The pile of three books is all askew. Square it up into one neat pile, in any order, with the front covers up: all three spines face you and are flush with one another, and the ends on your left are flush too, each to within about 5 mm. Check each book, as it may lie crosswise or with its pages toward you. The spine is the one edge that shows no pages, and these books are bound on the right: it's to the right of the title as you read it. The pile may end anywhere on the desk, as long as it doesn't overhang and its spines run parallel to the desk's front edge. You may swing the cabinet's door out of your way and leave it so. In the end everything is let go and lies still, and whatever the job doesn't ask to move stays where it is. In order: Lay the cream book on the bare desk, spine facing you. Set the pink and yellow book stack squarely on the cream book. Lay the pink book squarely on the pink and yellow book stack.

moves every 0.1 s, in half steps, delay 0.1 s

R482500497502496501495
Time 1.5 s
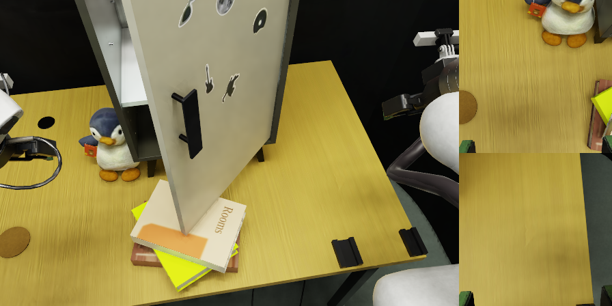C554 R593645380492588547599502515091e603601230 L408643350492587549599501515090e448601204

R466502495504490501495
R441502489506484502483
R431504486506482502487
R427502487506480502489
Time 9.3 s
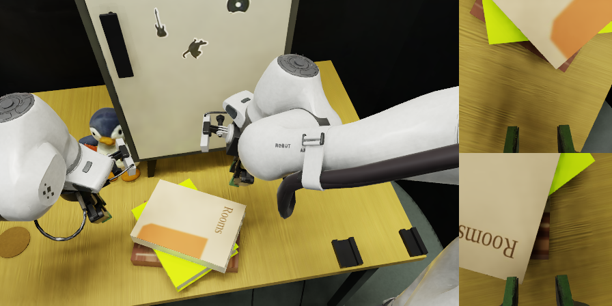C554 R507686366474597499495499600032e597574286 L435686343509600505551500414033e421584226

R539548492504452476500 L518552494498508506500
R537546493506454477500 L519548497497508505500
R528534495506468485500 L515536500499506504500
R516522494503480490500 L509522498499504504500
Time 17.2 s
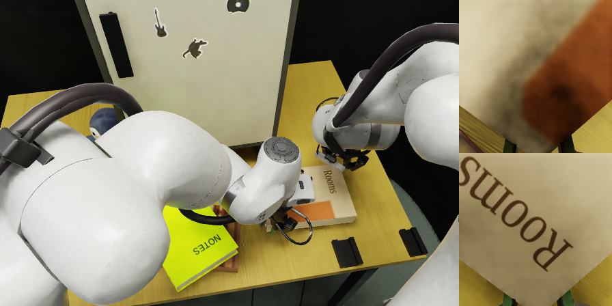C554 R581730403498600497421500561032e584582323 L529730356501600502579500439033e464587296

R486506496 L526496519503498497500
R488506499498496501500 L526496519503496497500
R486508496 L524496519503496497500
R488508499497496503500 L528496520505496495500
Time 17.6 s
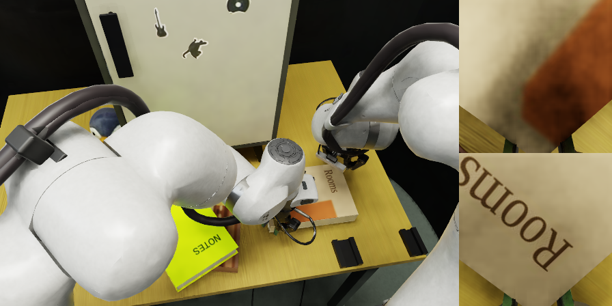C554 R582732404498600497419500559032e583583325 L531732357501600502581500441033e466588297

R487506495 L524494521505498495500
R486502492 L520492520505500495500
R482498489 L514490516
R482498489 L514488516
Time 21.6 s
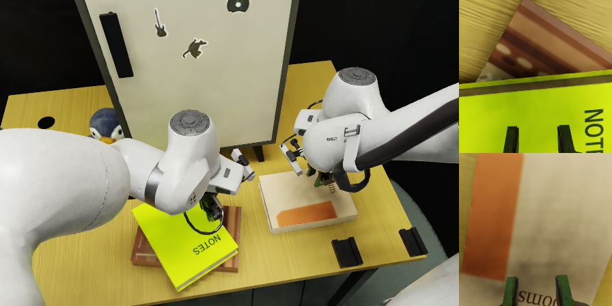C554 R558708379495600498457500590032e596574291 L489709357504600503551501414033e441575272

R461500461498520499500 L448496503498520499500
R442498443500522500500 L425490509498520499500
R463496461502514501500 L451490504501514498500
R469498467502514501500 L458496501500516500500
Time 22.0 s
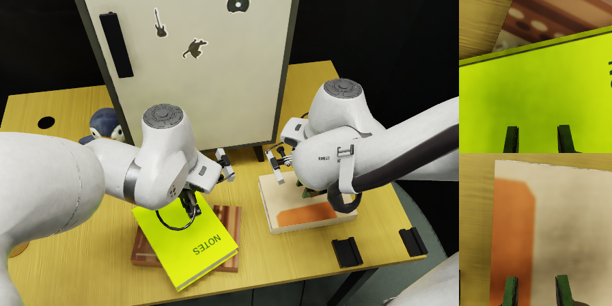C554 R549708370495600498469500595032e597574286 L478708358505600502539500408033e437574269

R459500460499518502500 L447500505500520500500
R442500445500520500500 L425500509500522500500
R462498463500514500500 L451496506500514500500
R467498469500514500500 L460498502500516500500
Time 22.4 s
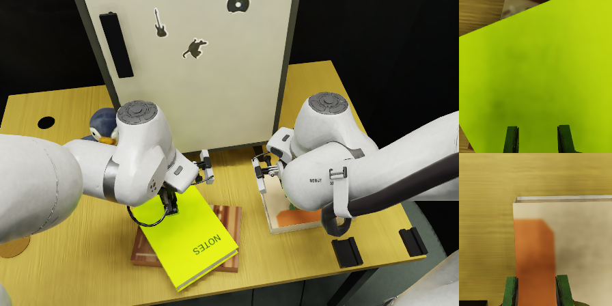C554 R541708362495600499480500598032e597574283 L467708359505600502527500404033e435574267

R458498462499518502500 L451500506500522500500
R442498445500520500500 L429500510498522499500
R462498463500512500500 L451498506500514500500
R465500468500512500500 L462496504500516500500
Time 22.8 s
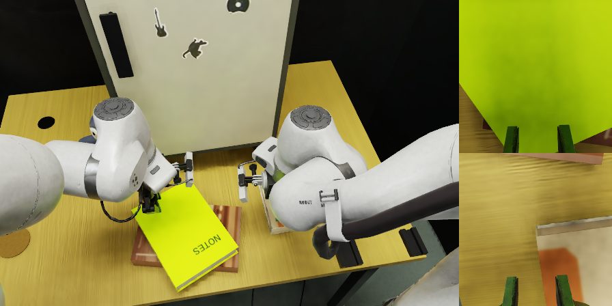C554 R532708354495600500492500600032e597575280 L456708361505600501513500401033e433574267

R456500464499518502500 L455498507500522500500
R437500448500520500500 L434500507498522499500
R459500467500512500500 L457498505500514500500
R469500477498510499500 L470498504500514500500
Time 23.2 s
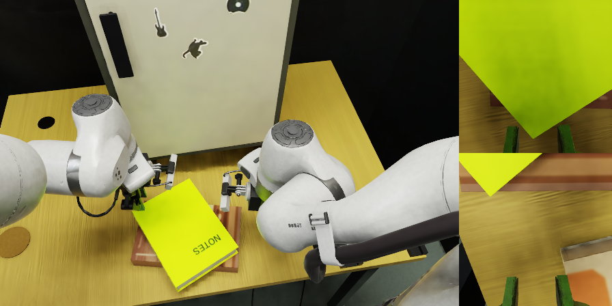C554 R524708347495600501503500600032e596575279 L448708362505600500500500400033e431574267

R469500475498512501500 L472500505500516500500
R461500469500512500500 L461500506501514498500
R469500475500510500500 L470500504498510499500
R477502484500508500500 L481500503498508499500
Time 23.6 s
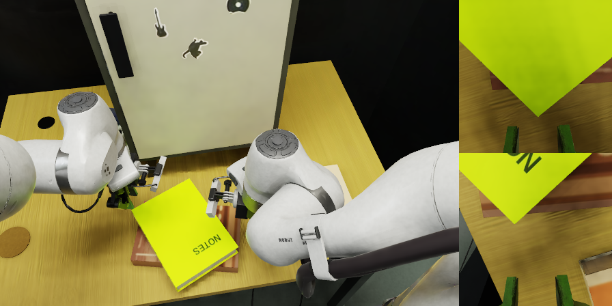C554 R517708341495600501512500599032e594575279 L441708363505600500490500401033e430574267

R483502487 L484500504500506500500
R483500487500504500500 L483500502500506500500
R486500490 L485500500
R486500490498504501500 L487500501500504500500
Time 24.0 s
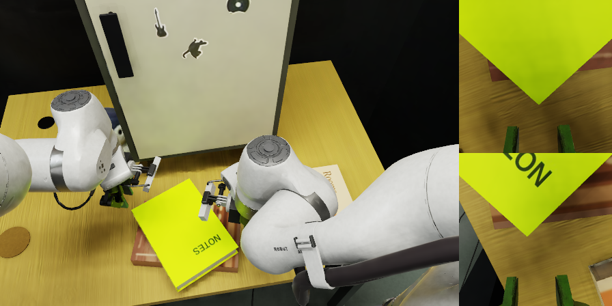C554 R514708339495600501516499599032e593575279 L438708364505600499485500401033e430574268

R486502490498504501500 L487498503500506500500
R484500490500504500500 L487500503
R487500493 L489500501500504500500
R495500497 L494500498
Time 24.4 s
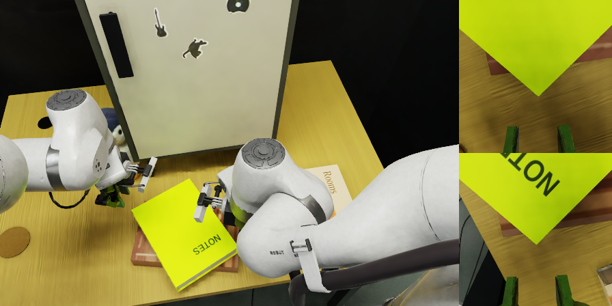C554 R512708337495600501518500598032e592575279 L436708364505600499482500402033e429574268

hold
hold
hold
R500514500 L498512499
R500528500 L498526499
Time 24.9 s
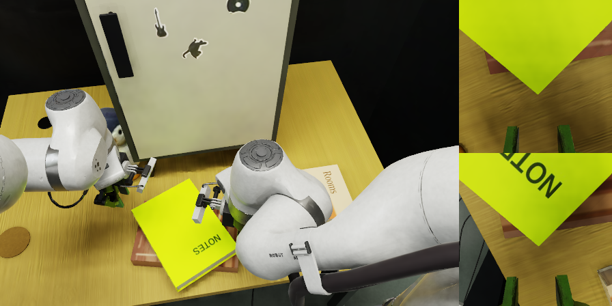C554 R512708337495600501519500598032e591575280 L435708364505600499481500402033e430574269

R497552503 L502554501
R497568505 L506570502
R497548503 L506548502
R493538504 L508538500
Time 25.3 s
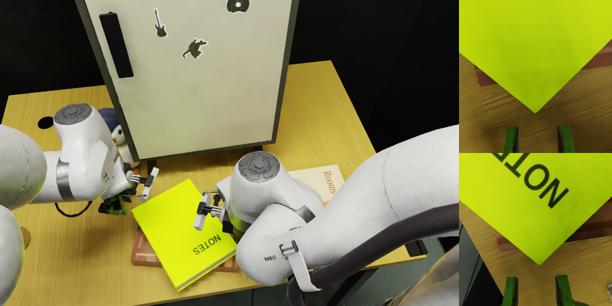C554 R511719337495600501518500598032e585575288 L435718364505600499481500402033e432575277

R486534505 L513536497501498498500
R489532501 L509534496
R488522505 L510522501
R486504507 L515506500
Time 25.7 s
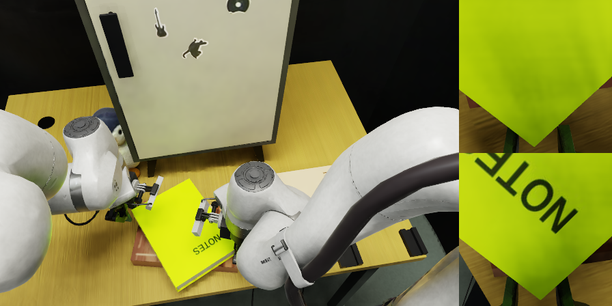C554 R510725338495600501518500598032e578576296 L437725363505600499482500402033e435576283

R484502504 L518506494
R486504505 L518506494
R488498505 L511502497
R487498503 L514502495
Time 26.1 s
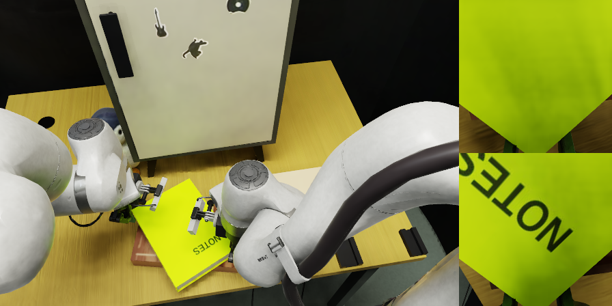C554 R507726339495600501518500598032e577576298 L439726363505600499482500402033e436577283

R484496504 L516502494
R484496506 L519504492
R481494508 L519502492
R481492508 L519500491
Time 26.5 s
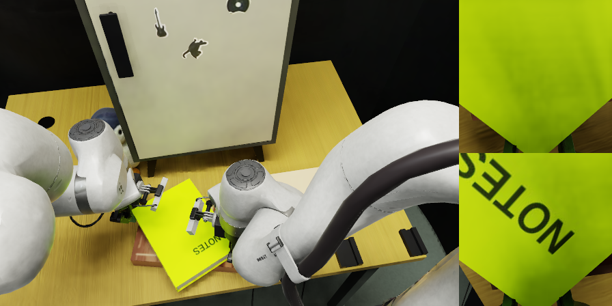C554 R507726339497600501518500598032e577576298 L439726363505600500482501402033e436576283

R480486507 L519494491
R479480509 L521488491
R479470509 L521478491
R479462509502500507500 L520474489
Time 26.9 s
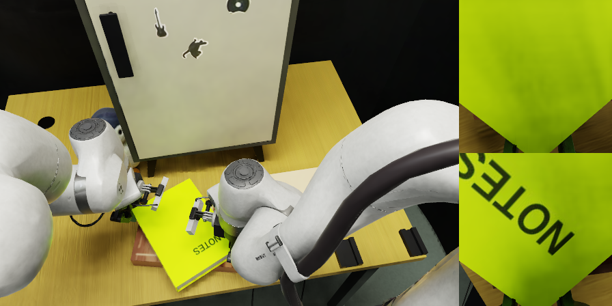C554 R507725338497600500518501598032e577576298 L440725363504600500482501402033e436576282

R477464508502500507500 L520478489
R477470508 L520486489
R477480510 L519494491
R477482510 L519498491
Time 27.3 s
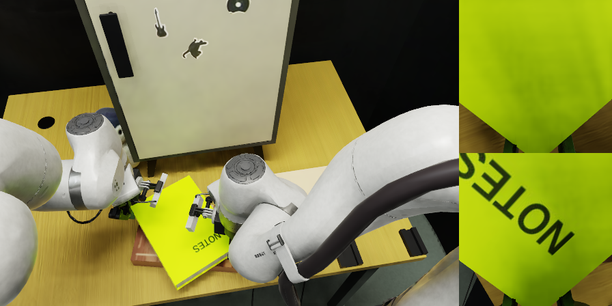C554 R507722338497600500518501598032e579575294 L440721363504600500482501402033e434575279

R477484510 L519498491
R477486508 L519498491
R477486508 L519498491
R477486508 L519498491
R477486510 L519498491
R477486510 L519498491
R477486510 L519498491
R477486510 L519498491
R477486510 L519498491
R477486510 L519498491
R477486510 L519498491
R486484513503498505500 L526498488496498499500
R493484517503496505500 L533498486496496499500
R512484526503490505500 L548496482499492498500
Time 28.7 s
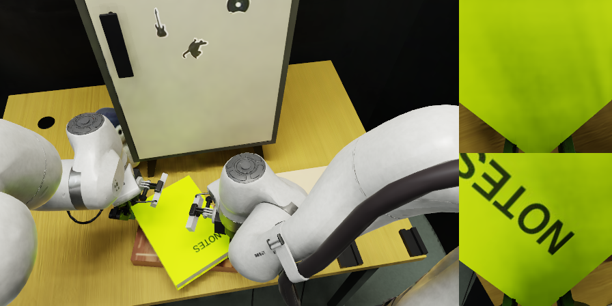C554 R508722339497600500517501599032e580575294 L440721362504600500484501401033e434575278

R522484533503486505500 L558494478499486498500
R535482538502480507500 L571492475499482498500
R539482541502480507500 L576492477499480498500
R524482533502484507500 L565494480501484498500
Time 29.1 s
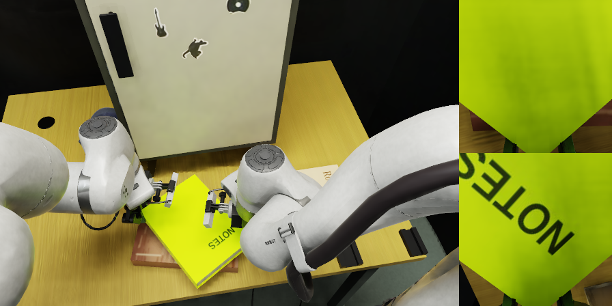C554 R518721344497600499505501600032e583575292 L448721359505600500495500400033e435575276

R522484533503484505500 L565494480501484498500
R527482538503480505500 L572494480501482498500
R533482540503480505500 L579490484501482498500
R531484541503480505500 L578490485501482498500
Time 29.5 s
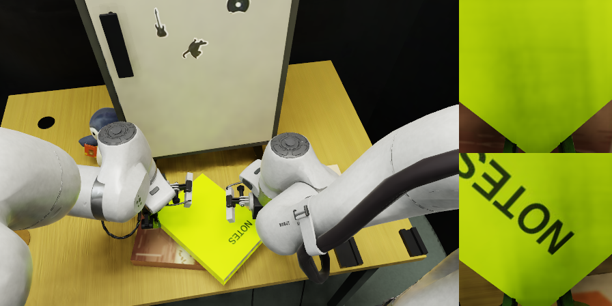C554 R529721350497600498492502600032e587574290 L458720356504600500509500400033e436575274

R528486543503480505500 L577492483501480498500
R529486541503482505500 L580492488501482498500
R528486543503482505500 L583492491501482498500
R528486544503478505500 L583492493501480498500
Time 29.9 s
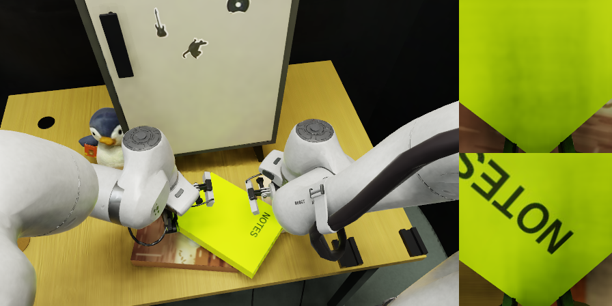C554 R539721357497600497480502598032e590574290 L467720353504600501521500402033e437575273

R528488544501480504500 L583492497502480499500
R526490544501480502500 L585492500503480497500
R523492547501478502500 L584494503503480497500
R524494543501480502500 L583492505503482497500
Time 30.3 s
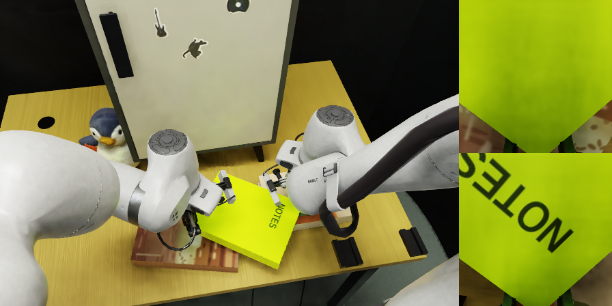C554 R550720366496600498463501593032e591574293 L480720351503600501537499407033e441575275

R525494546501480502500 L587490508503482497500
R523494547501478502500 L586490510503480497500
R522496543499480502500 L584490512503480497500
R522498543498480501500 L587492517503482497500
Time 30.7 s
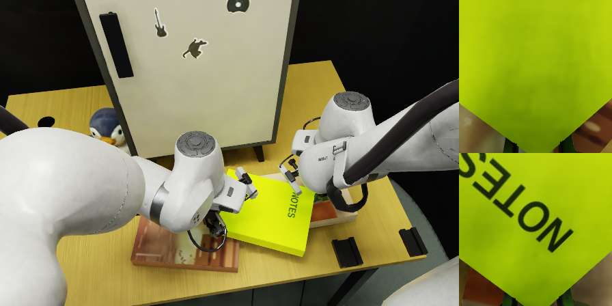C554 R560720376496600498450500586032e591574298 L493720351503600501551499414033e445576278

R521498547499478502500 L586494519503480497500
R521498545499480502500 L586492520505482497500
R520502542498482501500 L586494520503480497500
R517502546498480501500 L585494522503478497500
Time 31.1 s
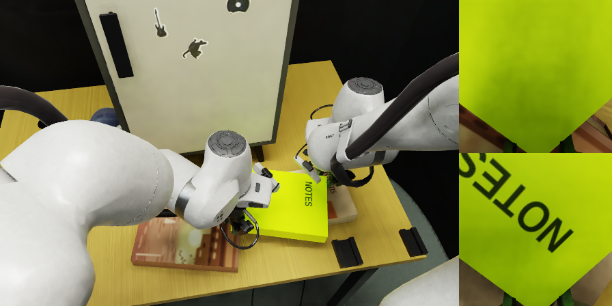C554 R568721387497600498438500578032e591576305 L506720352503600502562500422033e450578283

R517504544498480501500 L583494524503482497500
R516504540498482501500 L580496525505484497500
R510502532498484501500 L572496523502484499500
R509502529497486503500 L568496524503484497500
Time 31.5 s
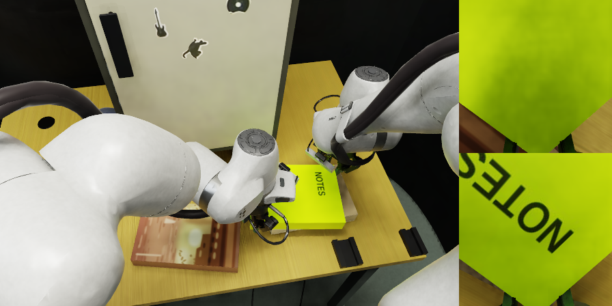C554 R575722397498600498427500569032e589577313 L518721354502600502573500431033e456580287

R502502517497490503500 L552494522503490497500
R495500511497492503500 L542492519505492497500
R492498508498492501500 L539492518505494497500
R496500507496492501500 L541492519503494497500
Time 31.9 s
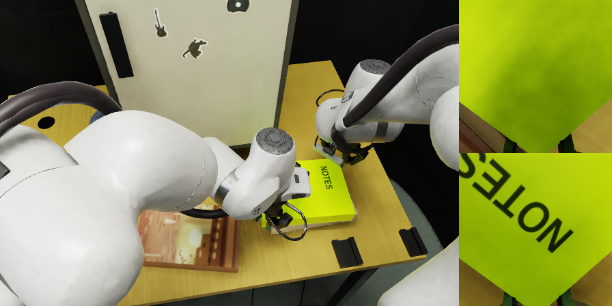C554 R579722403497600498423500563032e588579317 L525722356502600503578500437033e459582291

R495500505496494501500 L536494520503494497500
R491500502497496503500 L533492517503496497500
R490498497 L529492516503498497500
R490498497497496503500 L527492515503496497500
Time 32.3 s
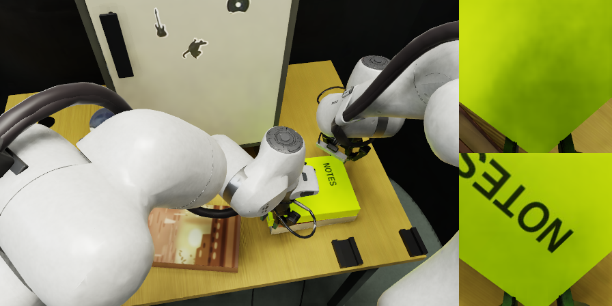C554 R581723406498600497420500560032e588580320 L529722357501600503580501440033e461584292

R487498501498494501500 L528492518503496497500
R489500501 L530492518503496497500
R489500495 L525492517
R486498490 L519492515505498495500
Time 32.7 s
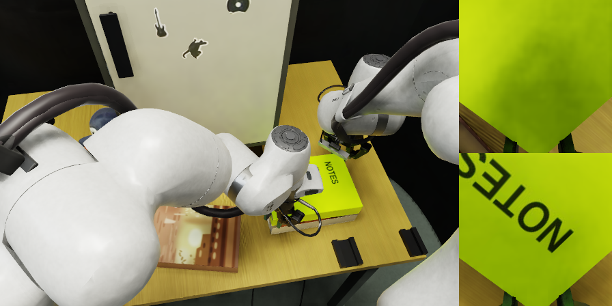C554 R582723407498600497419500558032e588580321 L531722357501600502581500442033e463584293

R485496488 L515490514505500495500
R485496488 L515490514
R485496488 L515490514
R485496488 L515490514
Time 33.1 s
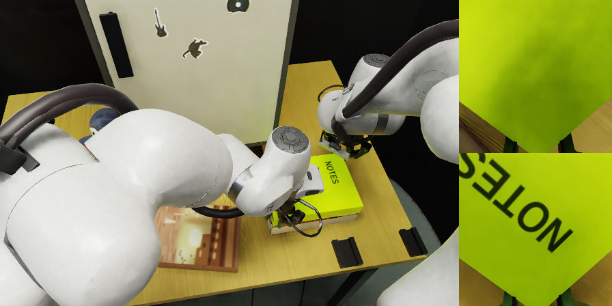C554 R582723408498600497419500558032e588581321 L532722357501600503581500442033e463585293

R485496488 L515490514
R485496488 L515490514
R485496488 L515490514
R485496488 L515490514
R485496488 L515490514
R485496488 L515490514
R485496488 L515490514
R484498490 L515492512
R484498492 L515492512
R483502493 L514496510
R485504496 L513500507
R488504499 L511504505
R492502500 L509504504
R495502503 L504504501
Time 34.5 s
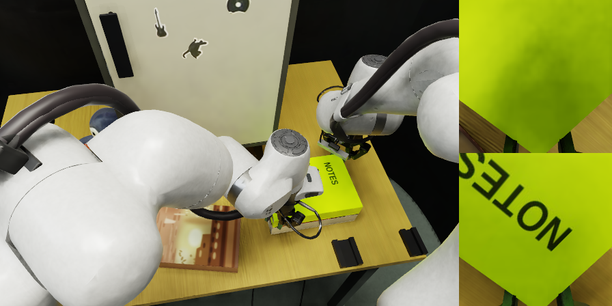C554 R582724408498600496419500558032e587581322 L532723357502600503581500442033e463585293

R498504506 L499504498
R505494512 L492496492
R512482518 L486486484
R510458509 L477460484500502500500
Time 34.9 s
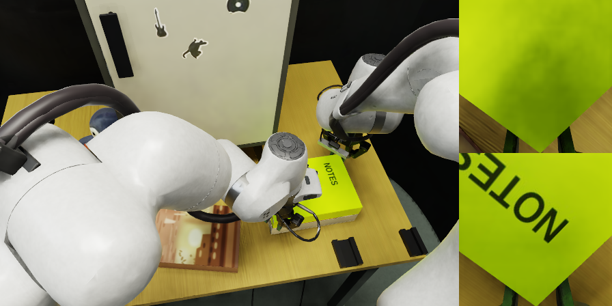C554 R582724410497600496419500558032e587581323 L531724356503600505581500442033e462584292

R505442497498504499500 L472446482
R485452471500512500500 L453456483496510499500
R473472454500516500500 L437476481497516497500
R473492454500512500500 L441494487497512497500
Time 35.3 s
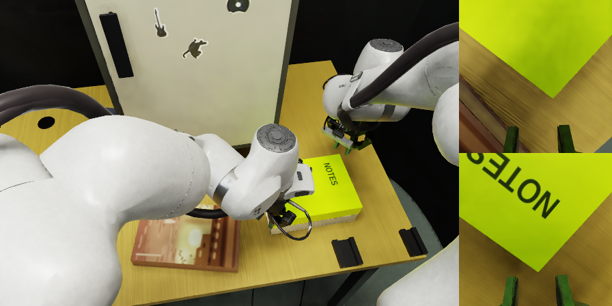C554 R582715408497600496422500563032e590579317 L524715353503600504578500438033e455579285

R472494457500512500500 L445496488497512495500
R469496454500516500500 L444500485497514497500
R457502443500516500500 L427504485497514497500
R472500466502510501500 L453502490499510498500
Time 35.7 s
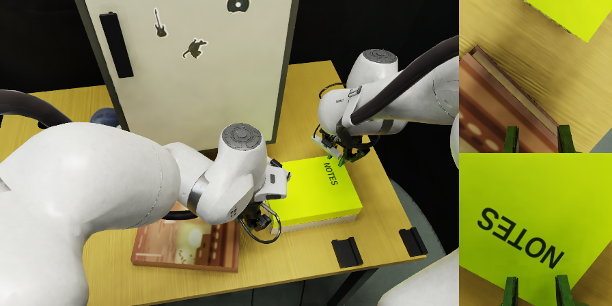C554 R576715398496600496429501571032e591576310 L511714351505600501572497430033e449577279

R473500468502508501500 L457500489499508496500
R464500464500510500500 L447502488497510497500
R447500449500510500500 L423502486497512497500
R467498467502506501500 L451500489499508498500
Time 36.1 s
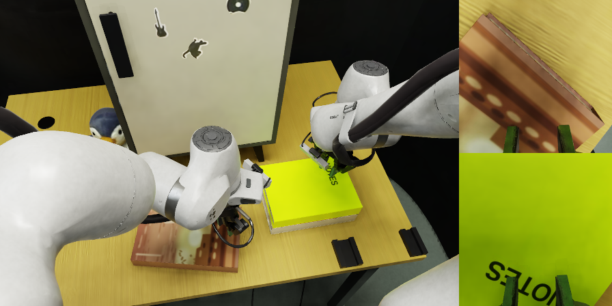C554 R569716390496600496434500576032e591575305 L499715349507600499566495425033e444575275

R472500474502506501500 L458502487497504497500
R460500471500506500500 L448504484497506497500
R440500461500506500500 L426502483497506495500
R459498475 L452498487
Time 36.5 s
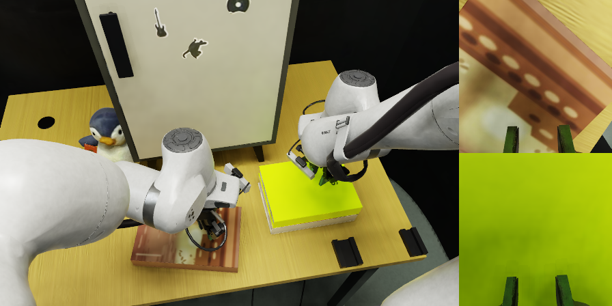C554 R562716385496600496437500578032e591575301 L490716347508600497563493423033e441574271

R466500481 L458500487497502497500
R454502480 L448504486496504499500
R433502470 L426504483495502497500
R458502481 L452500485
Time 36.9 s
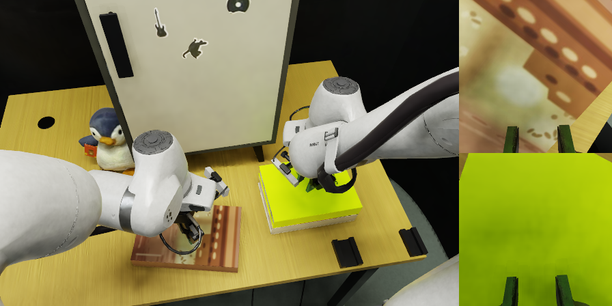C554 R553716380496600497439500579032e590575299 L478716344509599495561490421033e436574267

R461502490 L456500486
R451502491 L448502486497500497500
R428504483 L425504480
R453504490 L452500487499498498500
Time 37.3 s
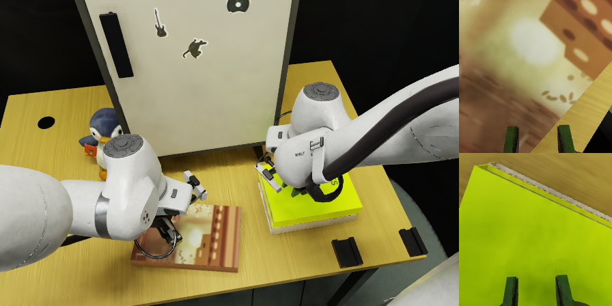C554 R543716377496600497439500579032e588575300 L467716341511599493561488421033e432574262

R460502496500498500500 L458500487498498499500
R450502495 L445502488497496497500
R430502490500496500500 L422504483495496497500
R454502494 L452500487
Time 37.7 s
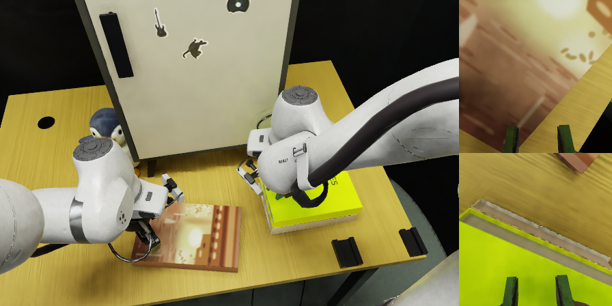C554 R533717375496600497438500578032e585575302 L456717338513599492562485423033e429574257

R465500499500498500500 L465500491498498499500
R466500497 L465500493
R458502495498498499500 L453502490499498498500
R468502498 L465500493
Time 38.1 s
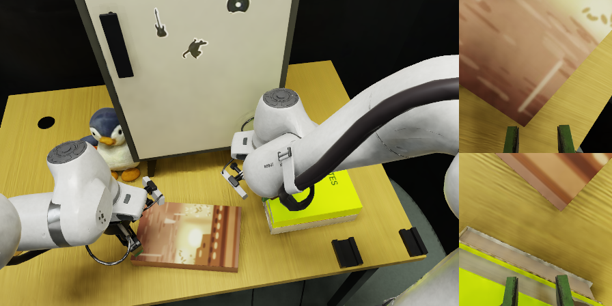C554 R523717373496600497436500577032e581576305 L445717336514599491564483425033e427575254

R477500500500498500500 L474500495497498497500
R480500497 L480502497
R483500495 L482500497
R485500500 L486502498
